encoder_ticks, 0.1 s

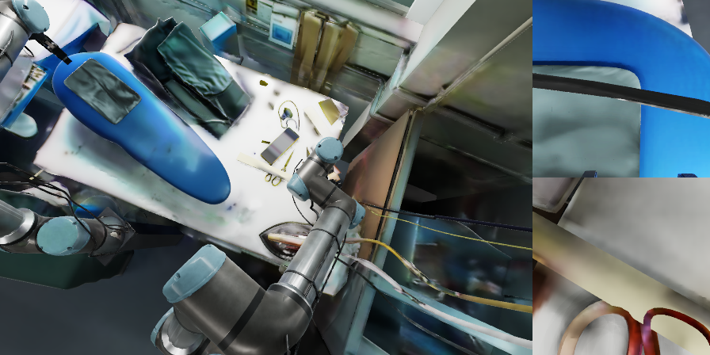R joints 89 -54 87 -123 -90 -45, 683 -183 27, 0 0 -100, -69 72 0, 44. L joints 127 -69 81 -101 -90 37, 425 791 219, 0 0 -100, 0 100 0, 50. Camera 385 -192 984, 18 15 -97, 62 -79 0
3062,1435,3037,645,1025,1538,44,3496,1260,2966,897,1023,2472,50

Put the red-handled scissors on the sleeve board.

3063,1439,3039,641,1021,1544,43,3496,1260,2966,897,1023,2472,50
